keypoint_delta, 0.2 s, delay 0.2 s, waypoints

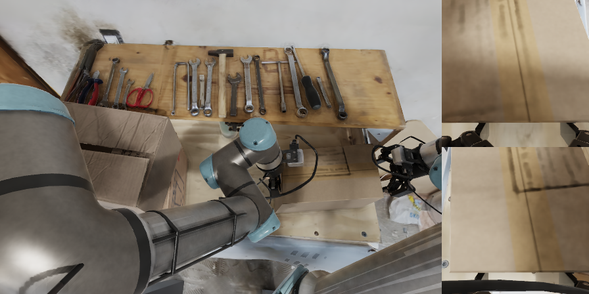R 462 765 255, -30 95 3, 9 -1 100, 88. L 151 764 256, 30 95 -3, -9 0 -100, 87. Camera 886, -4 90 44, 100 5 0

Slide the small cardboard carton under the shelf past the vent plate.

R521476497498499499498500499 L476474503501500504502500495
